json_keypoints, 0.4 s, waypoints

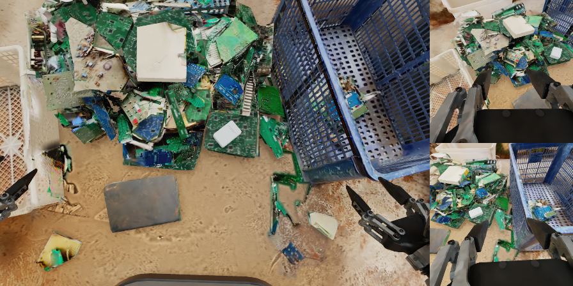R 318 -310 367, 76 23 -62, 28 -96 -1, 70. L 322 332 374, 75 -23 -62, -31 -95 -4, 60. Camera 301 8 796, 19 -5 -98, 4 -100 6
{"right": {"points": [227.7, -337.3, 440.6, 305.7, -267.2, 367.0, 330.9, -353.3, 366.4]}, "left": {"points": [231.7, 359.1, 447.5, 309.6, 293.8, 372.0, 334.9, 370.2, 375.1]}}

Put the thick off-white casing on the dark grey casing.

{"right": {"points": [319.7, -260.3, 436.5, 379.0, -174.0, 362.8, 418.2, -254.2, 354.9]}, "left": {"points": [331.5, 346.5, 445.0, 401.3, 294.0, 362.1, 412.3, 310.6, 363.3]}}
